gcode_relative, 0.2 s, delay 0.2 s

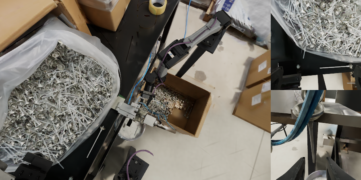R 111 97 -169, -29 95 -12, 96 29 4, 26. L 278 499 313, 48 0 -88, 3 -100 1, 90. Camera 88 232 783, 13 -20 -97, -84 -54 0

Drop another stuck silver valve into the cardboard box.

T1 G91 G1 X-0.1 Y0.0 Z-0.2 A0.0 B-0.1 C-0.1 S26.0
